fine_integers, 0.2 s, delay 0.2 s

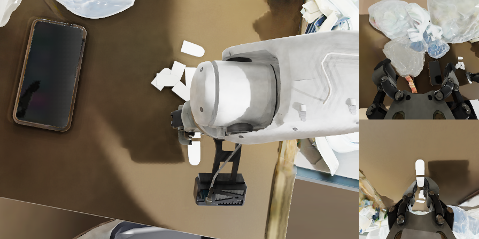R 305 26 15, 0 0 -100, 2 100 0, 16. L 455 342 250, 77 -22 -59, -27 -96 1, 120. Camera 157 214 880, 18 -18 -97, -3 -98 18
30475,2594,1472,277,31374,-76,1618,45518,34203,25006,26662,-3575,13475,12020

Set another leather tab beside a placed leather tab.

30162,2670,1286,672,31367,-80,1260,45518,34203,25006,26662,-3575,13475,12020
